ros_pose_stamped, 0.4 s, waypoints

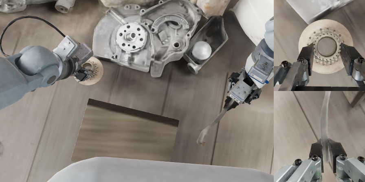R 361 -218 155, -38 25 -89, 54 84 0, 10. L 471 205 90, 33 -24 -91, -64 -77 -3, 38. Camera 90 20 1186, 28 2 -96, 8 -100 0
right_pose: {position: {x: 0.3607, y: -0.2181, z: 0.1552}, orientation: {x: -0.276, y: -0.932, z: -0.068, w: 0.224}}
right_gripper: {position: 0.0103}
left_pose: {position: {x: 0.4712, y: 0.2053, z: 0.0896}, orientation: {x: 0.919, y: -0.333, z: 0.201, w: 0.056}}
left_gripper: {position: 0.0377}

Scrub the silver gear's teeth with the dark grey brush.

right_pose: {position: {x: 0.3846, y: -0.1675, z: 0.1702}, orientation: {x: -0.415, y: -0.877, z: -0.102, w: 0.219}}
right_gripper: {position: 0.0000}
left_pose: {position: {x: 0.4717, y: 0.2041, z: 0.1029}, orientation: {x: 0.919, y: -0.334, z: 0.206, w: 0.041}}
left_gripper: {position: 0.0195}
